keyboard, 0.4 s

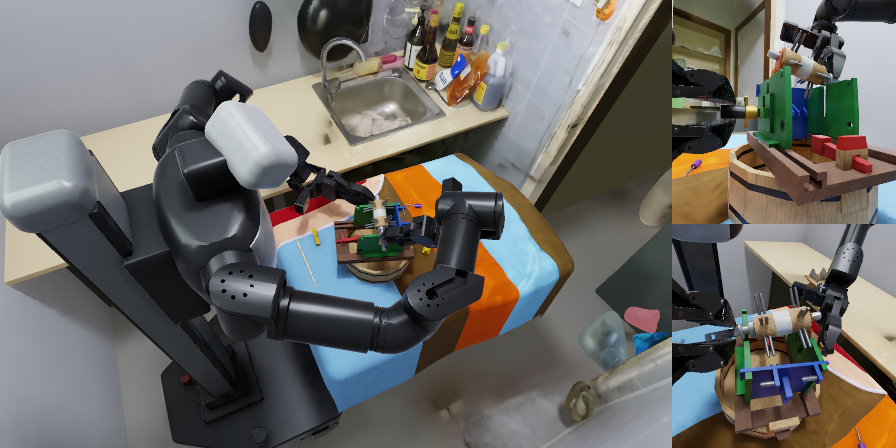R 130 939 607, -64 69 32, 74 68 1, 14. L 108 1005 788, 90 0 -44, 0 100 -1, 18. Camera 1146, 0 82 57, 100 0 0

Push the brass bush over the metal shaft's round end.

R> f5 x14 L> x18
